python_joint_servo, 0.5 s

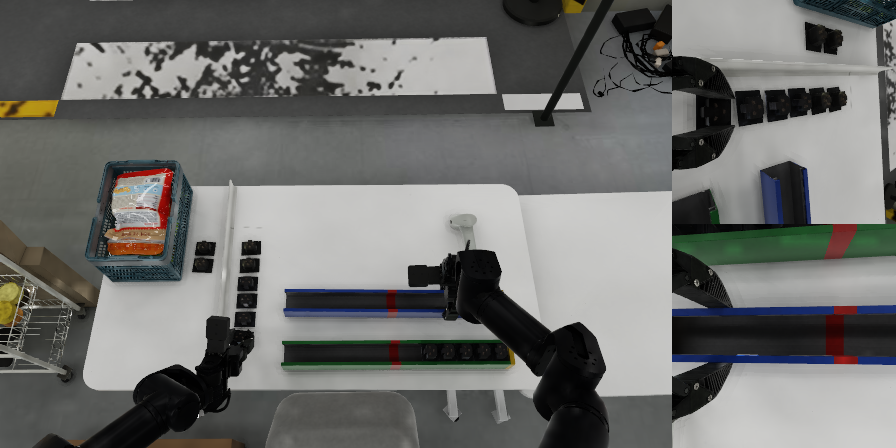R joints -51 -35 73 -66 14 32 63, 486 -280 39, 0 1 -100, 100 -5 0, 62. L joints -16 59 -57 -104 72 15 34, 418 256 50, 61 -9 -79, -15 -99 0, 32. Camera 70 6 1362, 45 0 -90, -4 -100 -1
right.servo_j([-0.889, -0.610, 1.277, -1.155, 0.246, 0.553, 1.095])
right.gripper.move(0.062)
left.servo_j([-0.278, 1.032, -0.996, -1.811, 1.265, 0.269, 0.588])
left.gripper.move(0.032)

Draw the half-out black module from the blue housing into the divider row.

right.gripper.move(0.021)
left.servo_j([-0.253, 0.952, -0.982, -1.752, 1.287, 0.216, 0.675])
left.gripper.move(0.000)
